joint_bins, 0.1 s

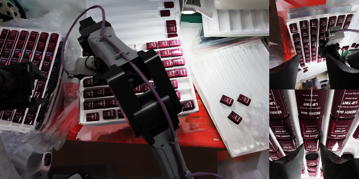R joints 32 128 97 -60 0 -66, 363 56 117, -1 0 -100, 99 14 -1, 29. L joints 34 78 80 -78 6 -64, 236 231 314, 26 5 -96, 96 12 27, 49. Camera 42 -24 800, 37 5 -93, 3 -100 -4

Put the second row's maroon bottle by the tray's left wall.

128 123 126 129 128 128 56 128 128 128 128 128 128 144
